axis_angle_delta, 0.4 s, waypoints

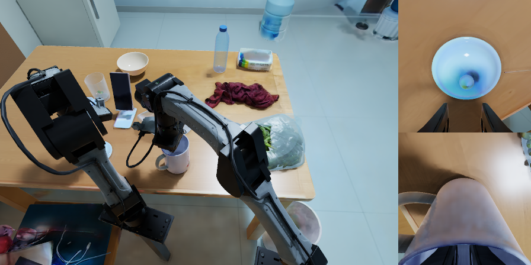R 214 197 100, 0 0 -100, 100 2 0, 14. L 163 476 90, 0 0 -100, -45 -89 0, 31. Camera -124 -6 698, 57 19 -80, 32 -95 0

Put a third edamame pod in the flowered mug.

right position: 0.4 -1.0 6.1; rotation: 0.85 -0.46 -0.24 8.0; gripper: 1.5
left position: 0.0 -0.1 0.0; rotation: -0.41 -0.25 0.88 0.5; gripper: 3.2
